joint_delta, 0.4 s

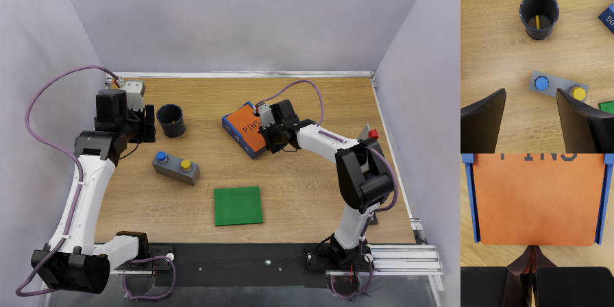R joints 25 105 67 -18 -8 -11, 376 -105 51, 44 37 -82, 63 -78 -1, 0. L joints -5 64 71 -45 0 -1, 309 276 263, 76 -7 -64, -9 -100 0, 59. Camera -172 17 979, 49 1 -87, 0 -100 -1

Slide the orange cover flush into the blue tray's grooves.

R502507522499513512500 L500500500500500500501
